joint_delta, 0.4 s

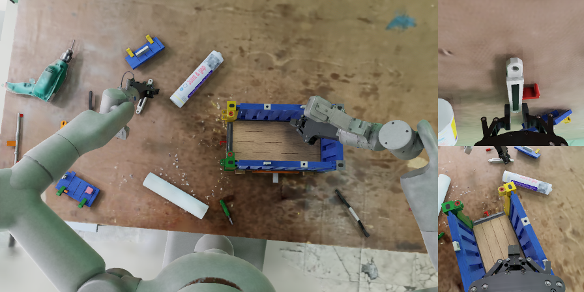R joints 119 60 -112 -96 67 29 56, 452 -130 290, 16 69 -70, 98 -19 4, 0. L joints -97 51 127 -82 66 -28 -13, 555 320 24, 50 -10 -86, 20 98 0, 18. Camera 265 32 1150, 12 2 -99, 16 -99 0

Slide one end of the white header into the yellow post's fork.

L501500500502500498501497
